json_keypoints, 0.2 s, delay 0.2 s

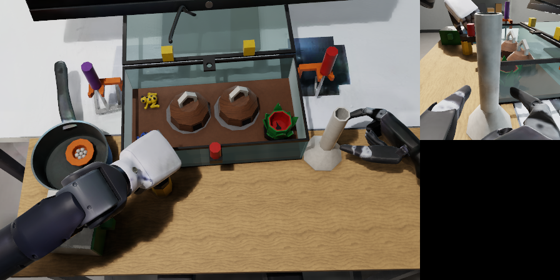R 496 -234 96, 8 98 -18, 100 -8 0, 47, tips 17 86 173, 17 148 187, 0 93 117, -19 97 120, -36 103 117. L 434 117 72, 12 12 -99, 63 -77 -2, 37, tips -4 91 164, -3 146 176, 10 97 112, 24 100 112, 41 104 109. Camera 148 -4 874, 40 2 -91, -2 -100 -4
{"right": {"points": [486.5, -351.7, 117.2, 462.7, -231.3, 95.9, 529.3, -236.7, 95.6], "thumb": [16.6, 86.4, 173.0], "index": [17.0, 147.7, 187.3], "middle": [-0.1, 92.6, 117.1], "ring": [-18.6, 97.1, 119.6], "little": [-35.9, 103.2, 116.6]}, "left": {"points": [419.7, 102.2, 190.5, 451.5, 95.0, 71.6, 415.6, 138.7, 72.9], "thumb": [-3.7, 90.9, 164.4], "index": [-2.8, 145.9, 176.0], "middle": [9.7, 96.6, 112.5], "ring": [24.4, 100.2, 112.1], "little": [41.2, 103.9, 108.6]}}

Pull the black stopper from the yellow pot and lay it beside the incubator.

{"right": {"points": [486.5, -351.7, 117.1, 459.6, -231.0, 95.8, 532.4, -236.9, 95.6], "thumb": [16.6, 87.2, 172.8], "middle": [0.0, 92.6, 117.0]}, "left": {"points": [423.4, 102.9, 206.2, 445.9, 109.3, 88.0, 433.1, 124.7, 88.1], "thumb": [-3.8, 90.5, 164.5], "index": [-2.8, 146.1, 176.0]}}
